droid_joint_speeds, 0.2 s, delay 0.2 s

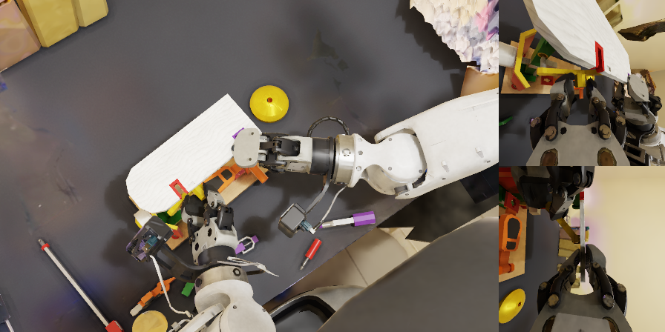R joints 4 -36 -47 -111 -119 43 20, 420 -76 207, 62 78 1, -2 1 100, 9. L joints 40 -56 0 -119 -43 38 57, 401 0 153, 85 -33 -40, 7 -69 72, 19. Camera 208 46 1001, 22 -15 -96, -56 -83 0

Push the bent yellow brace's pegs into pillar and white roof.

[0.00, 0.00, 0.00, 0.00, 0.00, 0.00, 0.00, 0.95, -0.09, 0.11, 0.10, -0.02, 0.15, -0.10, -0.19, 0.88]
